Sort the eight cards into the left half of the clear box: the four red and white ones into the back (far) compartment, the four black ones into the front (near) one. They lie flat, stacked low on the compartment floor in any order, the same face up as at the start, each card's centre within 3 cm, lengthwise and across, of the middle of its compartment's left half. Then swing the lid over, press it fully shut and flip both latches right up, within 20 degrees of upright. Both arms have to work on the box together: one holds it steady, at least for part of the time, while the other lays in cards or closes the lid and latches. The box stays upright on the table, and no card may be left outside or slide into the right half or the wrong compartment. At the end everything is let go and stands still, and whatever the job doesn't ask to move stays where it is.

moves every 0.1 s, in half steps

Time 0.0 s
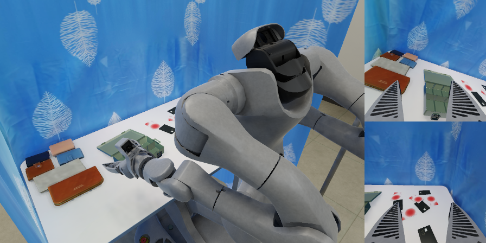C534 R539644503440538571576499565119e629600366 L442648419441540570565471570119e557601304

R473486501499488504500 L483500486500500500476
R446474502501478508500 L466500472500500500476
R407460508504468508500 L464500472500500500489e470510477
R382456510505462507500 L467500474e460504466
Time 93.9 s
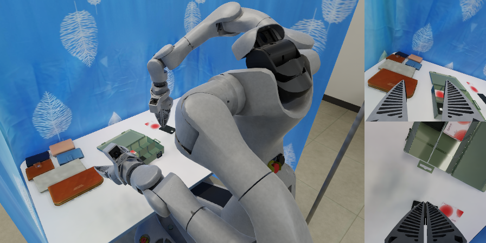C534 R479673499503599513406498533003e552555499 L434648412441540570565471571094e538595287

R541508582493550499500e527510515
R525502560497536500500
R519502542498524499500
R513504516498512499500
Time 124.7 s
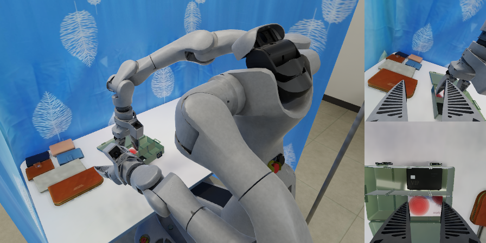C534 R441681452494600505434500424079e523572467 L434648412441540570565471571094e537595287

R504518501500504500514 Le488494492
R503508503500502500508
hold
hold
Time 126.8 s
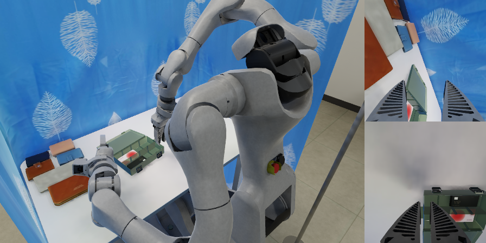C534 R476672464484598513434500425024e549540493 L420659440468533589508407537094e507627306

R500500506 L453536586517522467500
R500500506 L464528564510520482500
R500500506 L474516543505514494500
R502500504 L489504522504508498500
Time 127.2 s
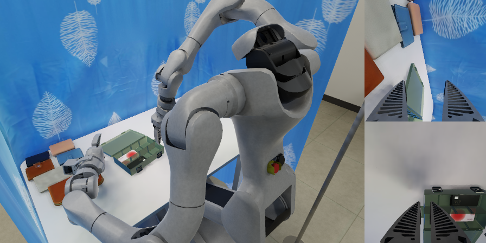C534 R476672465484598514434500425024e549540493 L412666452485530594496405529094e485629316

L499496510
L505494504
L507496504
L507496504
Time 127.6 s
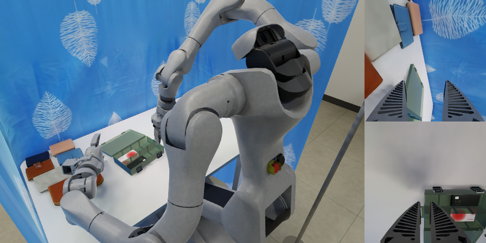C534 R477672465484598514434500425024e549539493 L412666453485529594496404529094e483629316

L507496504
L503496503
L503498503
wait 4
R500518503
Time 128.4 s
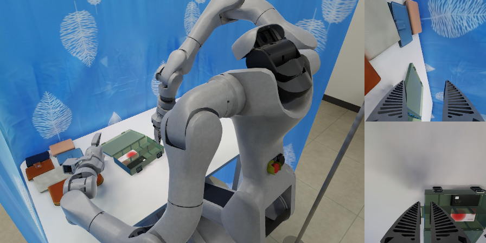C534 R477672465484598514434500425024e548540493 L413666453486529595496404529094e483629317

R500536503
R500544500 L502516507
R500542497 L504532517
R501530496 L506532521
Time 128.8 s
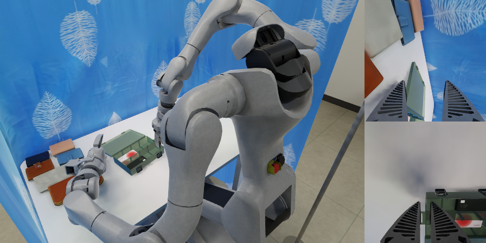C534 R477679466484598514433500425024e547544493 L414670455487529595497404529094e483630318

R501518496 L508522522
R500508497500500500476 L509512521
R500504497500500500476 L509504518
R500502497500500500494 L496494517
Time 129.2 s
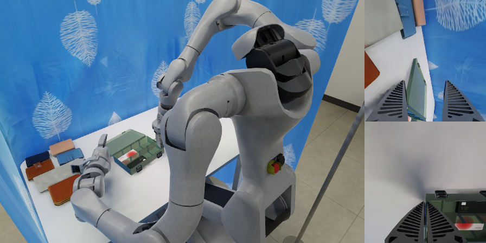C534 R477681466484598514433500426002e547545493 L416672459486529595497404529094e484632321

L485492518
R500502494 L479486519
R501502496 L476482519
R501502496 L476478516
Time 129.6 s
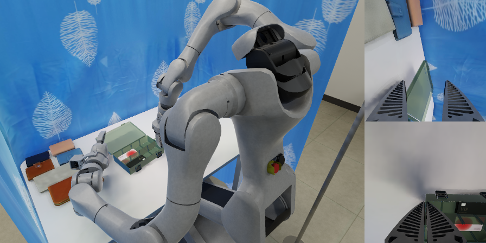C534 R477681466484598515433500426002e546545493 L414669463487529595497404529094e482632323

R501502496 L476478516
R501502496 L477476515
R501502496 L478476513
R501502496 L483474511
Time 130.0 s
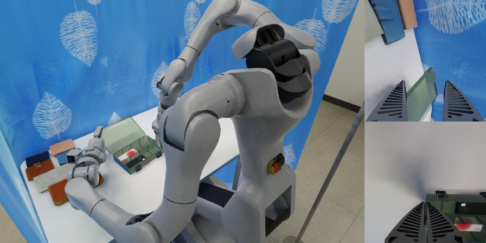C534 R476681466484598515433500426002e546545493 L411665466487529595497404529095e479632325

R501502496 L484472510
R501502496 L486468507
R501502496 L488466505
R501502496 L489466504
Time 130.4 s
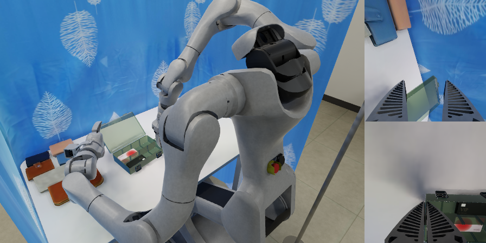C534 R477681466484598515433500426002e546545493 L410660468487529595497404529095e477632326

R501502496 L492466501
R501502496 L494466498
R501502496 L495468496
R501502496 L498470493
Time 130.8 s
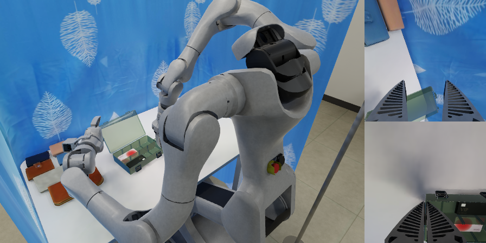C534 R476681466484598515433500426002e546545493 L410653468487529595497404528095e477632326

R501502496 L499472492
R501502496 L503474490
R501502496 L506474487
R501500496500500500518 L507476485
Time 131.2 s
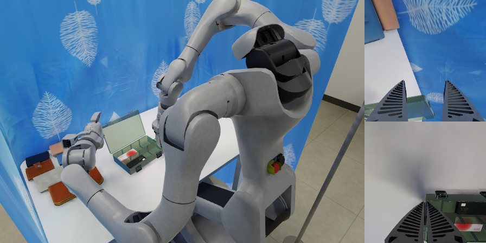C534 R476681466484598514433500426002e546545493 L412648467487528595497404528095e478632324

R501500496500500500518 L509476484
R500476497500500500515 L513478482
R498454499 L514480480
R483432499505500504521 L518482479
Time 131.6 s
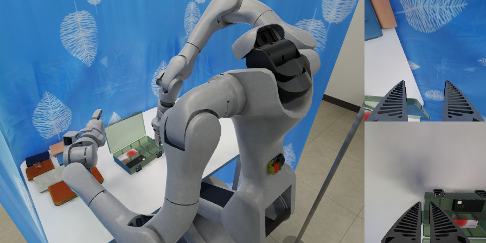C534 R476676465484598515434500425023e547542493 L416642463487528595497404528095e481631321

R467424496509500508521 L518484476
R454422495511500512512 L521488476
R449422496512500513500 L522492474
R460438498509502511500 L525494471497498497500
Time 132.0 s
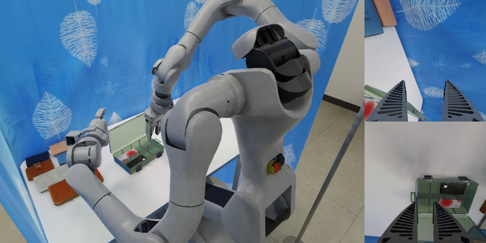C534 R467661463476595521434500425039e546535489 L421639459487529595497404528095e485630317

R474458499508502506500 L525498471
R490478499 L526500469
R497490500 L529504469497498497500e525482461
R513514490506500508500 L499514486e495484478
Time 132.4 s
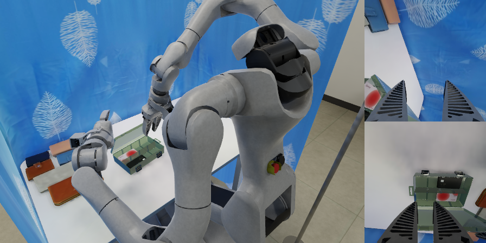C534 R465658463474593524433500425039e544533487 L426638454487530594497405530095e490629312

R528530476514500517500 L466522503
R537544469520500522500e451508459 L458522512
R538550467522500524500e427532444 L466516513
R536550470522498521500 L481508507
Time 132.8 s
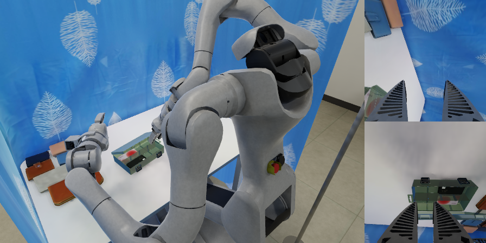C534 R471666458460584536433500426039e535537479 L420642456486530594496405530095e485628313

R533550467519498518500 L490502502
R533548467514498514500
R535544464511498512500
R536542467506498505500
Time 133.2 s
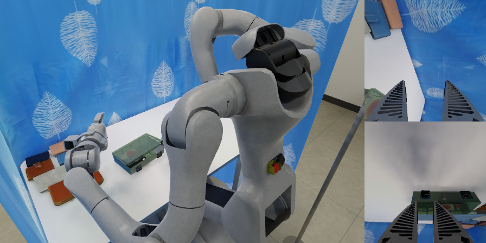C534 R477674453451576544433500426039e523550467 L419642456486530594496405530095e485628314

R534540466e483572480
R518538481e496564505
R511542496
R504526501
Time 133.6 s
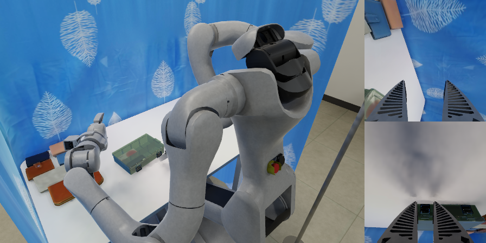C534 R480681450451575544434501425039e521560466 L419642456486531594496405530095e484628314

R501508498
hold
R497498503
R497498503
R497498503
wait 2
R487502512
R476504522502502501500
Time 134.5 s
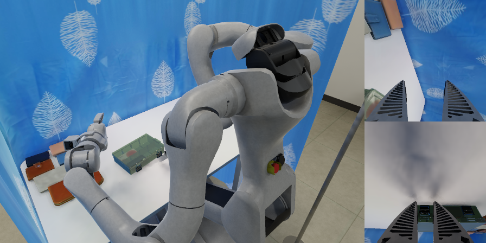C534 R478682451451575544433500425039e522562467 L419642456486531594496405530095e484628314

R475506526
R478508523500502500500e519512537
R488506514498502499482e515514531
R504508508500504497482
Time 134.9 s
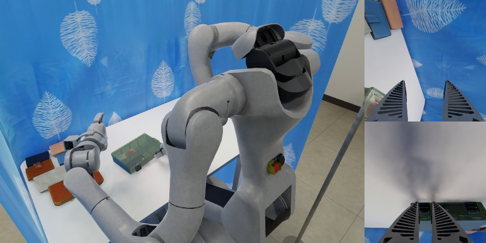C534 R474683455451575545433500426028e524563471 L419642456486531594496405530095e484628314

R504504501500500497491
R506504500
R506504500
R507504498
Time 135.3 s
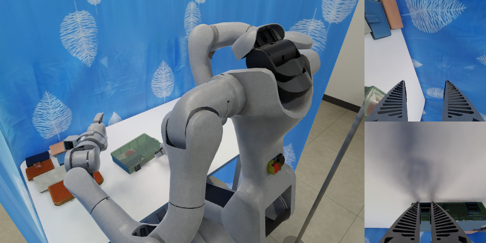C534 R474683455451575545433500426025e525562472 L419642456486531594496405530095e484628314

R507502498494500492506
R508500496489500485500
R507498498481500479500
R507496498476500472500
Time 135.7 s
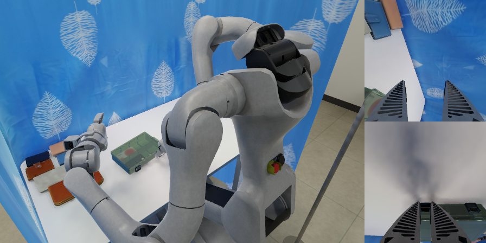C534 R475683454457582539433500426025e529559479 L419642456486531594496405530095e484628314

R507494501467500464500
R506492505462502458500e572480569
R506492505459502455500
R506496505461502456500
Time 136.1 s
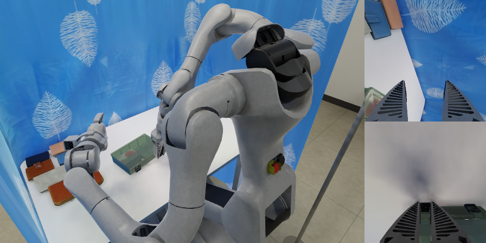C534 R476682453485598515433501426025e542555492 L419642456486531594496405530095e484628314

R507496501472502471500
R506498500477500475500
R507498495475500474500
R502498494478500476500
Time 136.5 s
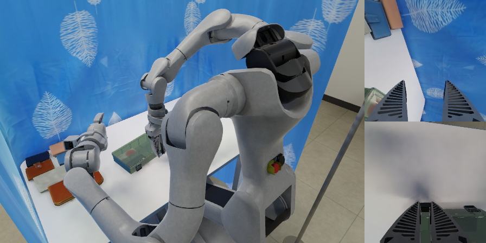C534 R477681454504600498432501426025e542560492 L419642456486531594496405530095e484628314

R501500493483500483500
R499500492489500491515
R501502493495500496515e492498494
R502500491498500499511e494490495
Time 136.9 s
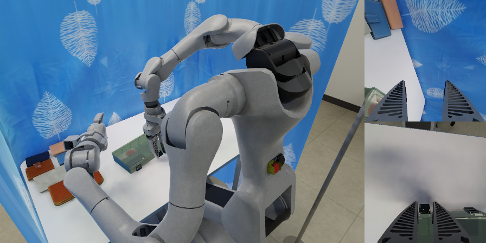C534 R477682453510599492432501426038e540564490 L419642456486531594496405530095e484628314

R500498497
R500498497
R501498496
R501498496
R500498497505500507500
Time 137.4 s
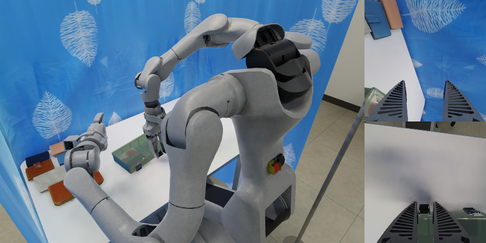C534 R477681452509599492432500426039e540562490 L419642456486531594496405530095e484628314

R498500499511500512500
R499500507522500521500
R499498507526500528500
R499496507533500536500
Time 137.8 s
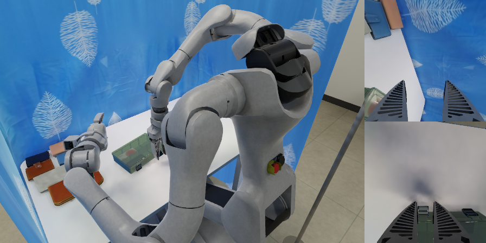C534 R477682452494600507433501426039e542555491 L419642456486531594496405530095e484628314

R495498509538500542500
R496502505538500542500
R497500500524500528500
R497502495525498529500e444512445
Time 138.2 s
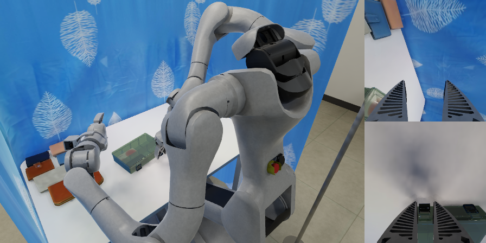C534 R476682454470591528432500427039e537552486 L419642456486531594496405530095e484628314

R494506500530498533500e432530429
R496508492530496533500
R499508489522498524500
R498508487514498517500
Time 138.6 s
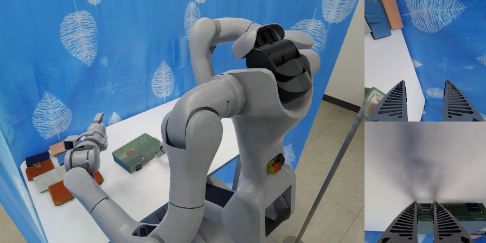C534 R476683455454577544432501427039e525559473 L419642456486531594496405530095e484628314

R496506489506498508482e485532477
R498502490502498504482e498518499
R498502499500500500491
hold
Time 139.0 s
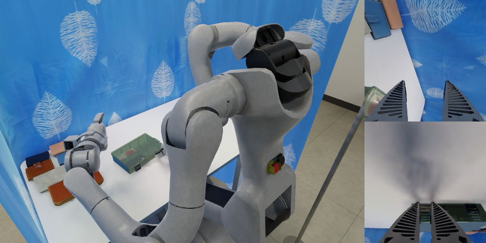C534 R475683454451575545433500426026e524562470 L419642456486531594496405530095e484628314

hold
hold
R501500498494500495506
R503498497489500488500
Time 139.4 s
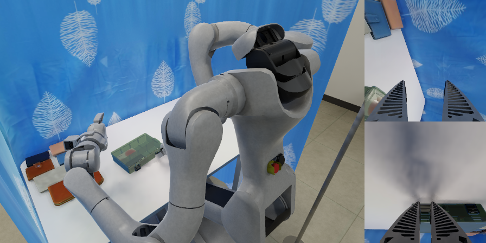C534 R475683454453577543432500426026e526561474 L419642456486531594496405530095e484628314

R507496495481500479500
R507494495475500474500
R507492501467500464500e581468587
R506490502462502458500
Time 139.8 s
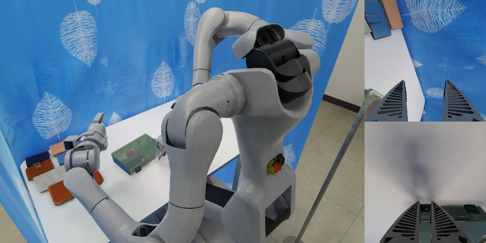C534 R477683452471592527433501426026e536556487 L419642456486531594496405530095e484628314

R507490501459502455500
R508490499457502455500
R506492500461500459500
R503494497466500466500
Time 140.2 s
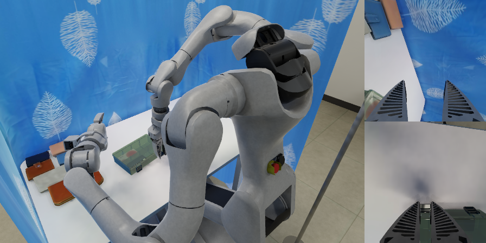C534 R478681451499600502432501426026e543557492 L419642456486531594496405530095e484628314

R501498496475500477500
R501500496483500483500
R501500496492500491514e486508488
R500502494497498497514e491496492
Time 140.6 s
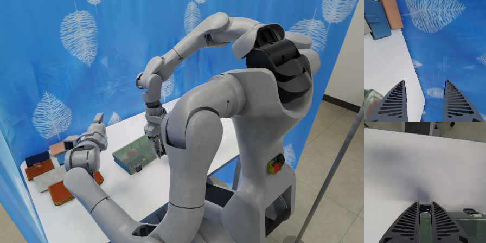C534 R479681450510599492432500426033e541563491 L419642456486531594496405530095e484628314

R498500499500498500510
hold
hold
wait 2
R506500492509500511500
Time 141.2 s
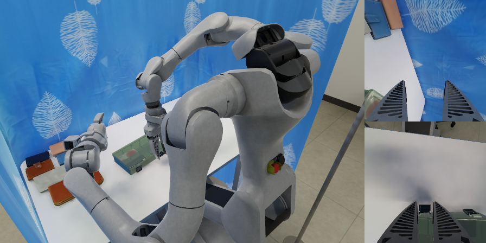C534 R479681450509599493433500426038e540561491 L419642456486531594496405530095e484628314

R513500485517500520500
R515496482528500532500
R515496479534500537500
R511494483525500526500
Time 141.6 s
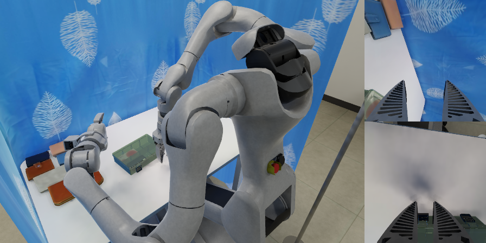C534 R482681446490599510432500426038e541552490 L419642456486531594496405530095e484628314

R497496479519500521500
R481500476520500522500
R457504458523498525500
R439508446526498528500
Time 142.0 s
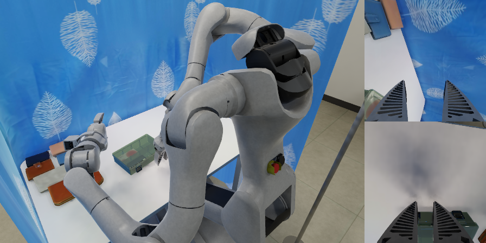C534 R476681441474593526432501427038e532554480 L419642456486531594496405530095e484628314

R422508429528498532500
R415510421528498535500
R435510434522496527500
R464514443511498515500
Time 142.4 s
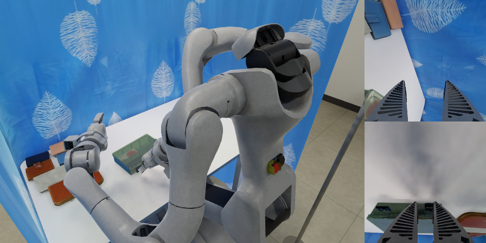C534 R461681431456580540433501426038e520567462 L419642456486531594496405530095e484628314

R490514471503502505500
R504514485
R502504494
hold
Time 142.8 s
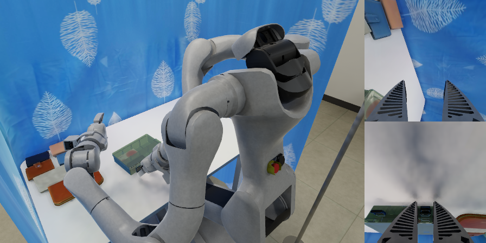C534 R460682428455579542432501426038e521576461 L419642456486531594496405530095e484628314

hold
hold
hold
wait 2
R489502509
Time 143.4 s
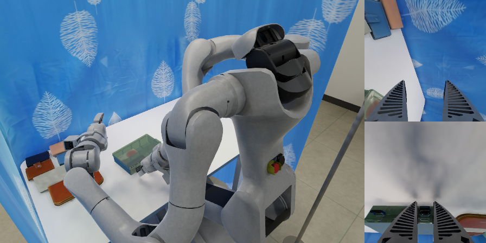C534 R460682428455579542433501426038e521576461 L419642456486531594496405530095e484628314

R480506520500502500500
R477506525
R479508524500504500500e496484499
R491506516500504500483e494484495
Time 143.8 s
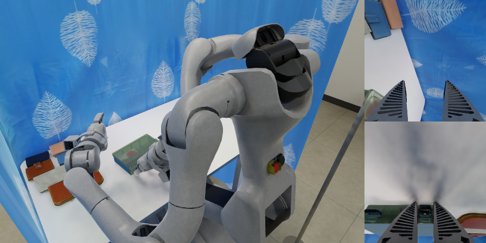C534 R456684431455579542432500427034e521576462 L419642456486531594496405530095e484628314

R491496508502502501483
R497498503500502500491
hold
hold
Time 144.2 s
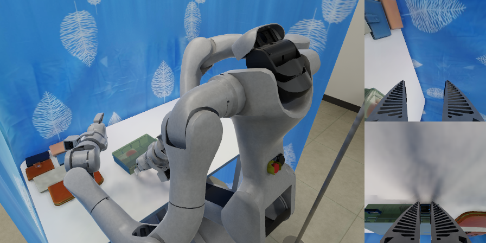C534 R455684432455578543431500428025e521575462 L419642456486531594496405530095e484628314

hold
R500498500495500493506
R500496500489500488500
R500494506481500482500
